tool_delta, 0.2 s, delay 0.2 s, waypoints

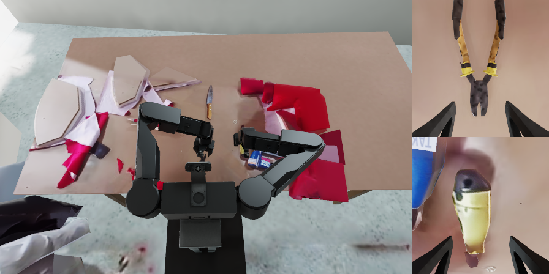R 187 1153 567, -1 99 17, -100 -1 -1, 66. L -34 1150 499, -10 93 -36, -97 -1 24, 56. Camera 1201, -1 88 47, 100 2 0

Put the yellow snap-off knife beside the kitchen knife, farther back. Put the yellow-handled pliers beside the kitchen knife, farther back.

R501497501502500500502 L500498504501499501500
